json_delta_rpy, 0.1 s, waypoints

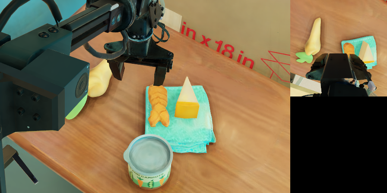R 338 86 76, 0 1 -100, 45 -89 -1, 51. Camera 23 -163 606, 45 34 -83, 60 -80 0

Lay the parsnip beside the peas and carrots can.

{"arm": {"position": {"x": -13.0, "y": 34.0, "z": 0.0}, "rotation": {"roll": -0.3, "pitch": 0.4, "yaw": -8.0}, "grip": 1.00}}
